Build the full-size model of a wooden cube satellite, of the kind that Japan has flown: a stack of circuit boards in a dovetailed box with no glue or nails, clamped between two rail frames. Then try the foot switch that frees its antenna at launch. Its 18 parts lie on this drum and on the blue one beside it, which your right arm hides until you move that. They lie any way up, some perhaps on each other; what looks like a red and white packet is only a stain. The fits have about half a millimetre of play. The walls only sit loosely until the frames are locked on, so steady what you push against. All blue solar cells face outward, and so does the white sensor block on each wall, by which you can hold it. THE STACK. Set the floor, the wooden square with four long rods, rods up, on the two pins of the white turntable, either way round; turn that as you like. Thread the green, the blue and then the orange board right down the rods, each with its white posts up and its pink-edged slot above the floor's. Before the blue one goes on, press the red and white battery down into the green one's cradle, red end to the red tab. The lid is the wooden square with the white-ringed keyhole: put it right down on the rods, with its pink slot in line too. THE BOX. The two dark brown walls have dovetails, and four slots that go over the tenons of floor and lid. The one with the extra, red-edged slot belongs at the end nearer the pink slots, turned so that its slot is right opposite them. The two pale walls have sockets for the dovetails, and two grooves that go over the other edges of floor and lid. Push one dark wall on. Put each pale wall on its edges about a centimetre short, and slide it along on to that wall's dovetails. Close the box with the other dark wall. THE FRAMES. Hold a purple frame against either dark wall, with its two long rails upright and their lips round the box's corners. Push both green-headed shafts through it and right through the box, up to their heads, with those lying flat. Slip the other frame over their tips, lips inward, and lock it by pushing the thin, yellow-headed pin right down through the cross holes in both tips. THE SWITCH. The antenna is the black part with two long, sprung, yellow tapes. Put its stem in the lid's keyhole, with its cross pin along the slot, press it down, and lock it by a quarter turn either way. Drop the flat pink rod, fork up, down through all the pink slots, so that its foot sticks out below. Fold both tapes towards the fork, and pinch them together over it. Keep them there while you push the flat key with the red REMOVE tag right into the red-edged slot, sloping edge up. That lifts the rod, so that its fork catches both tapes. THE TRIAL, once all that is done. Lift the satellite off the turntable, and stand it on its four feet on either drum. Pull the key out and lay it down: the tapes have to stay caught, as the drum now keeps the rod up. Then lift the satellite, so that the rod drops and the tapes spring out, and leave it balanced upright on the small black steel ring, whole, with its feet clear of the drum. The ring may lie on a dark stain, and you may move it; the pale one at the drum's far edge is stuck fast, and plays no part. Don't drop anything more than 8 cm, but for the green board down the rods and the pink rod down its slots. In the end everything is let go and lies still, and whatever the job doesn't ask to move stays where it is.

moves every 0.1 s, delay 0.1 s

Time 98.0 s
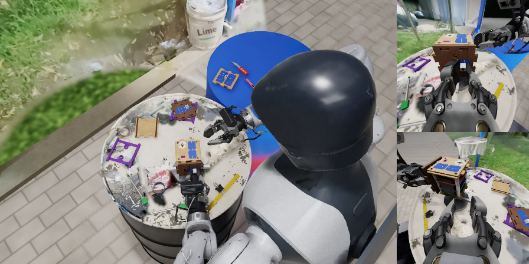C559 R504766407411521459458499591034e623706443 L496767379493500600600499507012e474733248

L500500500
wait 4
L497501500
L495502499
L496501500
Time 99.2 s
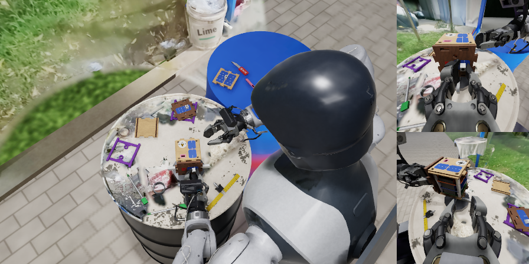C559 R504766407411521459458499591034e623706443 L495768380493500600600499507012e474734249

L498500505
L500500500
L500500500
hold
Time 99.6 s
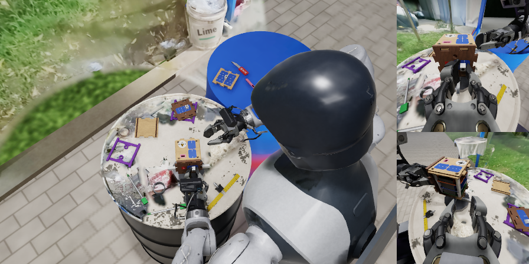C559 R504766407411521459458499591034e623706443 L495768381493500600600499507012e474734250

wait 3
R503502509505495499500
R505503518511490499500
R507505537519485500500
R509506545524480500500
R508506551526480501500
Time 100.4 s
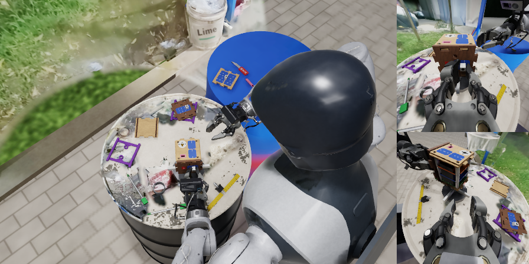C559 R508768415421531447441482579034e622703444 L495768381493500600600499507012e474734250

R508506549526479501500
R508507548526479500500
R508506548526479499500e476494503
R508506548526479499500e475494502
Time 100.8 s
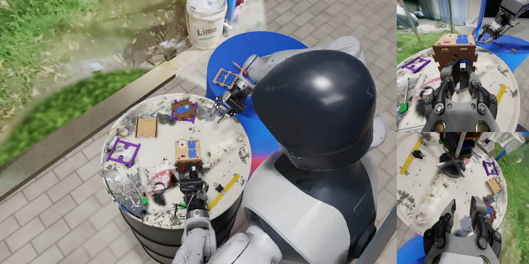C559 R514773437442556441418456537034e613698445 L495768381493500600600499507012e474734250

R506505547525479500500
R508506546526479500500
R508506546526479500500
R509506546525478499500
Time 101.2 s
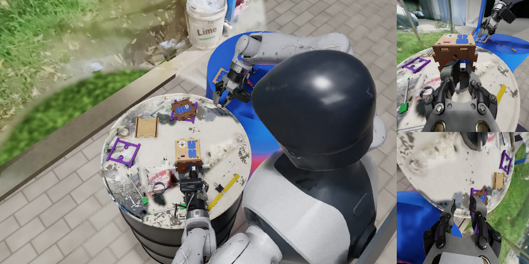C559 R518776454458575449414449497034e604695445 L495768381493500600600499507012e474734250

R509506546525478499500
R508506546526479500500
R509506545526479499500
R510506545526478499500
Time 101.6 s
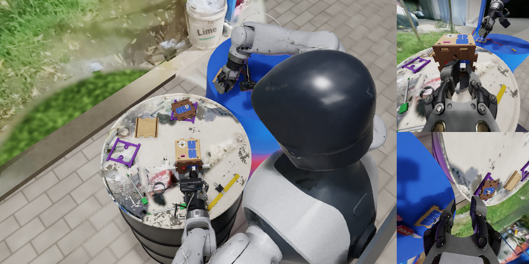C559 R523779474472591469423459452034e596692444 L495768381493500600600499507012e474734250

R509505545525478499500
R510506545525479499500
R510506545526479500500e504499501
R509505534519483500500e506500501
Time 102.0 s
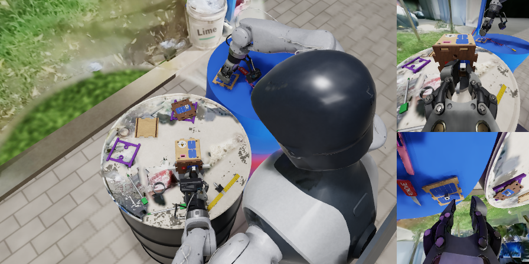C559 R528782496478598503448491415034e594690444 L495768381493500600600499507012e474734250

R506504523513488500500
R504502513507494499500
R502500502
hold
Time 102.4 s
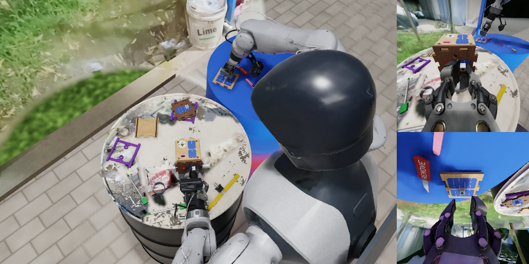C559 R529783502477597511458501409034e594691444 L495768381493500600600499507012e474734250

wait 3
R498511502
R496521504
R496527501
R496525500
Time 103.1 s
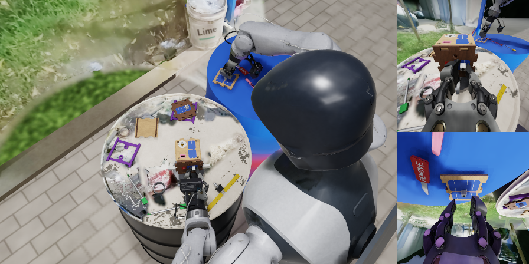C559 R528789504477597512457501410034e592694444 L495768381493500600600499507012e474734250

R497515499500500500466
R499506498500500500466
R499501499500501500479
R500501499500500500488
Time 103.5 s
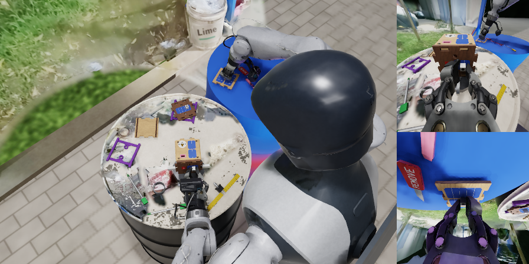C559 R528792504477597512457501410012e590697444 L495768381493500600600499507012e474734250

R500501499500500500488
R500501499500500500488
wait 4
R500492499
R500482499
R498469492495506502490
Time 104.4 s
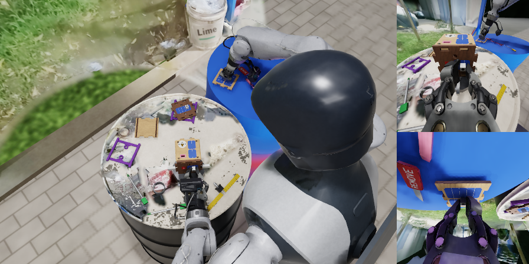C559 R528791503478597511458501409012e591695444 L495768381493500600600499507012e474734250

R497464481489512503490
R493473468483517504490
R492485459479521505490
R493492455478522505490
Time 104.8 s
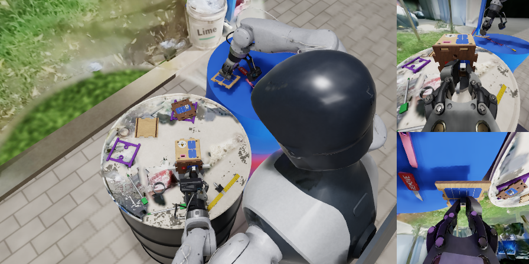C559 R526780489474596494437478425012e597690444 L495768381493500600600499507012e474734250

R494492455478522505490
R493492455477522505490
R494492456477523505490
R494493456477523505490
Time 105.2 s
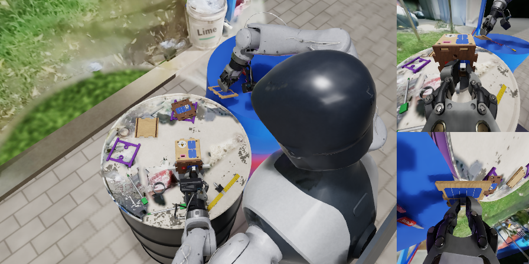C559 R523778472464590475421456457012e605691445 L495768381493500600600499507012e474734250

R495493454477522505490
R495494454477522505490
R495495454476522505490e536521496
R496495454476522504490e536522494
